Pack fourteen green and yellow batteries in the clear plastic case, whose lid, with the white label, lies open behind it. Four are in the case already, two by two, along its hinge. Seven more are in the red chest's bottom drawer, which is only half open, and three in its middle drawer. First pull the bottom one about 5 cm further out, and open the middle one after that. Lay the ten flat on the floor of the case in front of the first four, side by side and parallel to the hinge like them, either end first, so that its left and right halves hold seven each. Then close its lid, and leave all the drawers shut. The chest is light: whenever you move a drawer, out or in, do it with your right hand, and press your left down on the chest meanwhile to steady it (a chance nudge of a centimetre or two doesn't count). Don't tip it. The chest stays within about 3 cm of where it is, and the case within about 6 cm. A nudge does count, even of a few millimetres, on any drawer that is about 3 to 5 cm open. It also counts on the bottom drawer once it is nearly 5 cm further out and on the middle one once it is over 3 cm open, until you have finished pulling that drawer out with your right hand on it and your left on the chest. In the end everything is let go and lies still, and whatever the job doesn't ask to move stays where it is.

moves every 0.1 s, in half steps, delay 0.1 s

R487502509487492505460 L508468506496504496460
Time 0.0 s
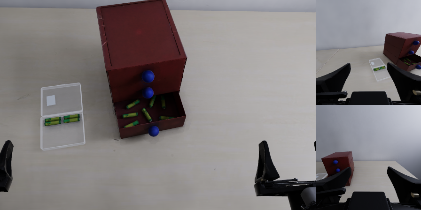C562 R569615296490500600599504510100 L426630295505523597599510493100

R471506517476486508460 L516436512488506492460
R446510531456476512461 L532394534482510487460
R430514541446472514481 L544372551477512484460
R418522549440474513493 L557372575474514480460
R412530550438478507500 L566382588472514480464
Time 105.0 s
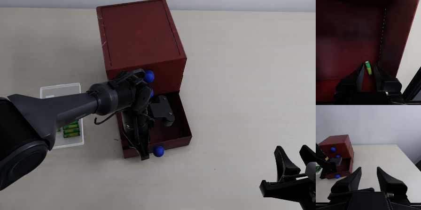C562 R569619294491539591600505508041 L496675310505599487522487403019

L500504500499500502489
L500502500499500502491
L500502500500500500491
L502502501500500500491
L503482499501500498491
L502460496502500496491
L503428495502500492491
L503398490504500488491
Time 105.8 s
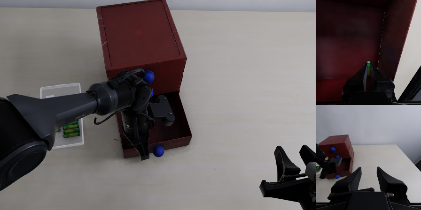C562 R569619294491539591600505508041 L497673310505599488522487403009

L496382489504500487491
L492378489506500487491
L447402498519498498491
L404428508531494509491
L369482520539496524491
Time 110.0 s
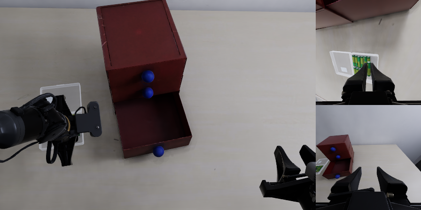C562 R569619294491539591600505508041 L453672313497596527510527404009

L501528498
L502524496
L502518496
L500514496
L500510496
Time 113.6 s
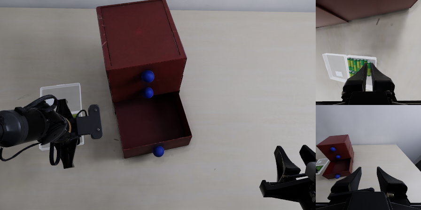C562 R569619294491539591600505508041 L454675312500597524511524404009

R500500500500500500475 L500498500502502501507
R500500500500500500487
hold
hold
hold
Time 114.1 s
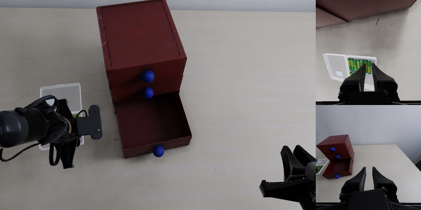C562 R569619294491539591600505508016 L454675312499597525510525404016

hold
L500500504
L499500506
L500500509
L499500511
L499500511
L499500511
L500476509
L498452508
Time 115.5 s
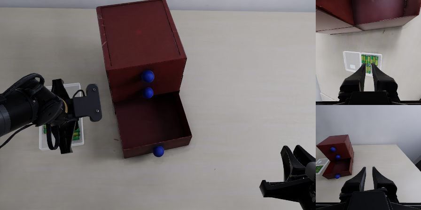C562 R569619294491539591600505508016 L457656318501596529515528405016

L548358571516466472500
L548354566514460467500
L549354562512458462500
R491524509480494495500 L560364572510446449500
R482546518462486488500 L570382584508436439500
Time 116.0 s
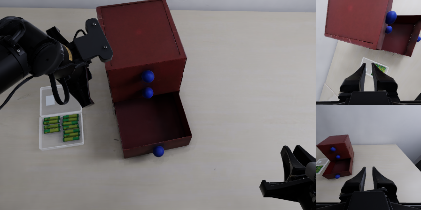C562 R569619295491540591600505508016 L469626333512589543544534417016

R471572526442478473500 L582428601500426428500
R474558521453482472500 L556472572494448448500
R471568526449480459500 L560492581493446443500
R456582539456478440500 L568506596492440436500
R438600549459468421500 L582510619491426420500
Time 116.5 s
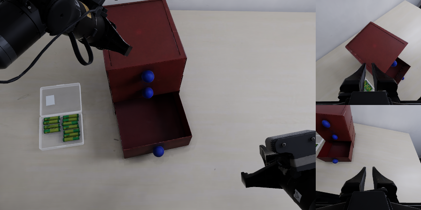C562 R562633300490572569597490524016 L484614350525582552583509445016

R419600547478462418500 L566528597491440433500
R407596543496456422500 L543538571493458452500
R396594524510448436500 L522536540498478472500
R390592510516444445500 L510528525501490485500
R395584495517446461500 L504524515502496492500
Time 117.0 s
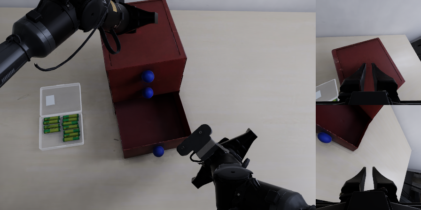C562 R543656307513580559565448556016 L495620364533575557594477476016

R404578486514448471500 L501522512
R434552494511462483500 L501518512
R458532504507474490500 L501514512
R475516510506488496500 L499512511
R483512512505496498500 L499512511
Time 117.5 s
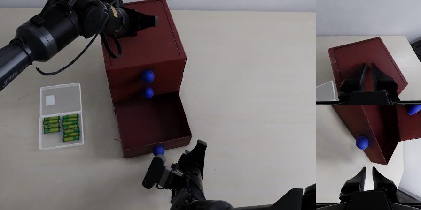C562 R527670305507575566534436569016 L496623365534574558594476476016

R489504508 L498512508
R495500506 L498512508
R498496504 L498512508
R500496504 L498512508
R501496503 L498512508
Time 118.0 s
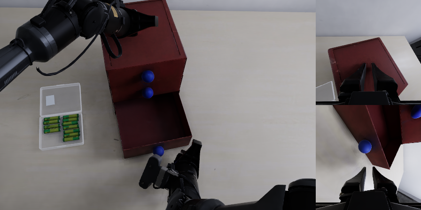C562 R525672306507574567533435569016 L496623365534573559594475476016

R501494503 L498512508
R501494503 L498510508
R500494504 L497510505
R501494503 L496510503
R501494503 L496510503
R501496503 L496510503
R501496503 L496510503
R501494503 L496510503
R502494505 L496510503
R502494505 L497510501
R503494504 L497510501
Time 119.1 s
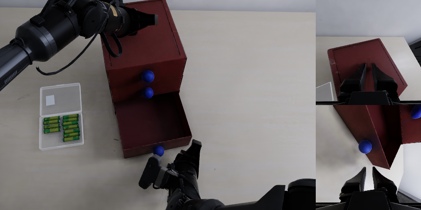C562 R525672306507574567533435569016 L496622366535573559594474476016

R501494503 L497510501
R501494503 L497510501
R496492518 L497520501
R488490532505502503500 L497532501
R486492542 L498530499
R490494547 L497528496
R490494560508500497500 L495528493492500503500
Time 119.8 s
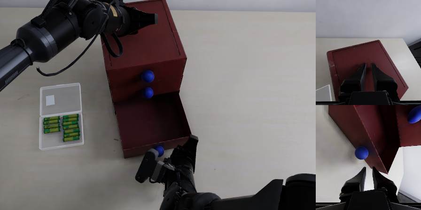C562 R522671310506574567535435568016 L496622367536570561593473476016

R489494575508500497500 L496530491491500504500
R487492585511500496500 L496530491491500504500
R485492589511500496500 L496530491493500505500
R485492589511500496500 L496530491493500505500
R485492589511498496500 L496530491491500504500
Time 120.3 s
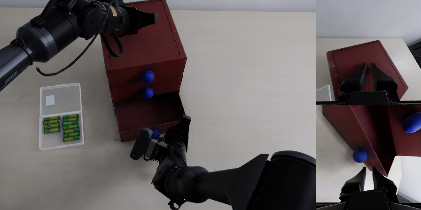C562 R519672324506571570535433565016 L496622367537570561593473476016

R486492587511498496500 L496530491491500504500
R487492585511498496500 L496530491493500505500
R490492569508500497500 L496530491493500505500
R494490553 L496530491491500504500
R497490541 L496530491491500504500
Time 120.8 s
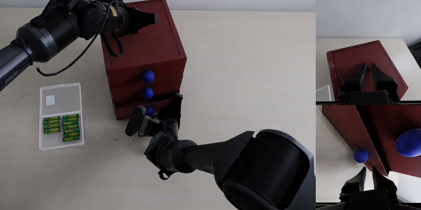C562 R515672339506568573534430563016 L496622367537570561593473476016

R498492535 L496530491491500504500
R501492525 L496530491491500504500
R504492515 L496530491491500504500
R504492511 L496530491491500504500
R504492511 L496530491491500504500
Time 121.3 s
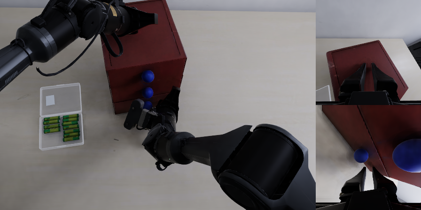C562 R514672343506568573533430563016 L496622367537570561593473476016

R506492501 L496528491493500505500
R508492493 L496526491493500505500
R512492477 L496512491493500505500
R516492463 L496498491493500505500
R506472456505512516500 L497492492493500505500
R495454457509522531500 L497486492494500504500
R482432464512536553500 L497480492
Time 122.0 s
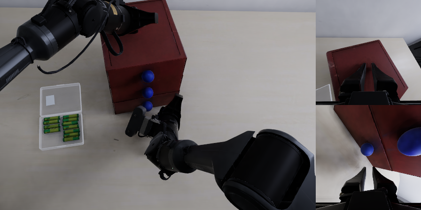C562 R515672337505569572537432563016 L496622367536572560593473476016

R478424469510546565500 L498472495
R472420480509550572500 L497474496
R470420489506552574500 L499474497
R470422498503546571500 L501474498
R470424503503542566500 L501474498
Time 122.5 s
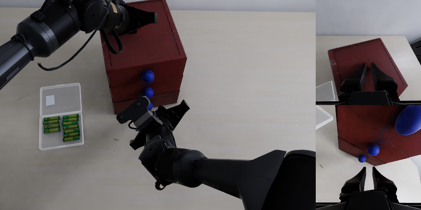C562 R508658332496566575579456543016 L495623366535575557594474477016

R477444502503532553500 L501474498
R484460501501526543500 L501474498
R489470499500516527500 L500474500
R491472500502508514500 L502476501
R495476502502504505500 L502476501
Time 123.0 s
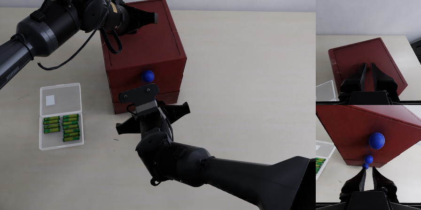C562 R504650332491564576595483526016 L495623366534575556594475477016

R497482501 L504476502505500498500
R502486501 L503478504505500498500
R503486499 L503476504506500496500
R503486499 L503476504508500497500
R504486500 L503476504508500497500
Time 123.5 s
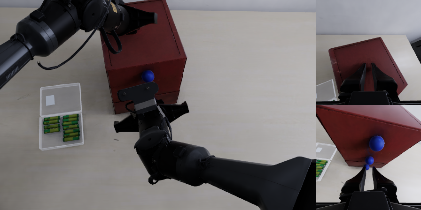C562 R504649332490564576596485525016 L495623366534576556594475477016

R504486502 L503476504506500496500
R504486502 L504476504508500497500
R504486502 L504476504508500497500
R504486502 L504476504506500496500
R504486502 L503476504508500497500
R504488502 L503476504508500497500
R504494500 L504478504506500496500
R503496499 L504476504508500497500
L503476504508500497500
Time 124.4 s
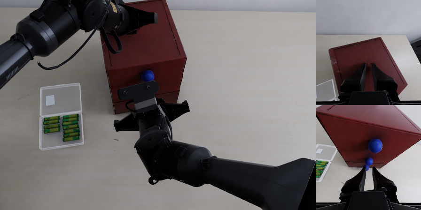C562 R504648333490563577596485525016 L495623366534576556594475477016

L503478504508500497500
L504476504508500497500
L504476504508500497500
R502502501500500500530 L503488504508500497500
R502502501500500500530 L503500504508500497500
R498506513500500500516 L504504504508500497500
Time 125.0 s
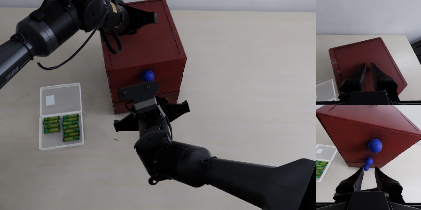C562 R504647332490563577596485524037 L495622366534575556594474478016

R498512526 L503508504505500498500
R495518538 L504508502
R495524547 L503508499
R495524542 L503508499
R494520535 L503508499
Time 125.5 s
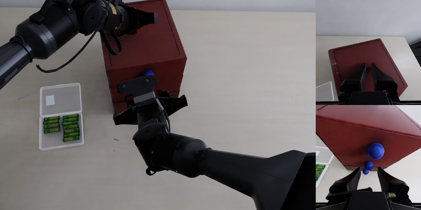C562 R503649338491563577596485524045 L495622366535573558594473477016

R496516522 L503508499
R498512513 L503508499
R499510506 L503508499
R499508506 L503508499
R499508506 L501508498
